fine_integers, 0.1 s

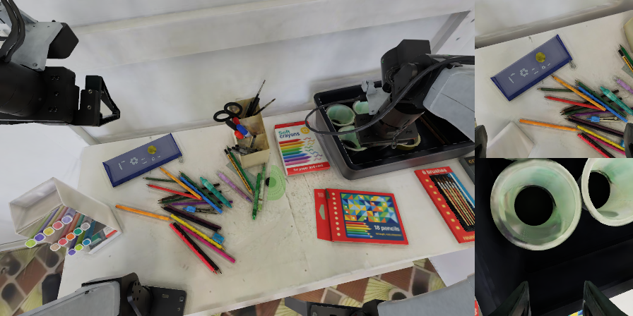R 384 -274 133, 26 -19 -95, 5 -98 21, 39. L 271 280 321, 48 1 -88, 3 -100 0, 98. Camera 58 -1 567, 51 9 -86, 10 -99 -4
38423,-27408,13290,29090,1195,3730,3898,27078,27962,32134,-30367,-482,-7742,9820

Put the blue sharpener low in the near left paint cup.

36423,-24881,13303,29233,119,3659,3934,27078,27956,32152,-30367,-485,-7753,9820
